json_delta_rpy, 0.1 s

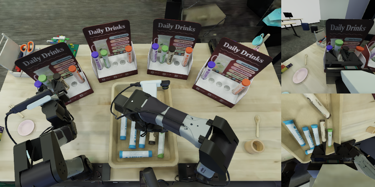R 158 -53 103, -2 -31 -95, -11 -95 31, 35. L 357 426 167, 85 53 -7, 53 -85 0, 27. Camera -13 3 844, 43 1 -90, 0 -100 -2

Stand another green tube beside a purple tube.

{"left": {"position": {"x": 1.9, "y": 1.0, "z": -1.3}, "rotation": {"roll": 0.2, "pitch": -0.3, "yaw": 0.0}, "grip": 0.11}}
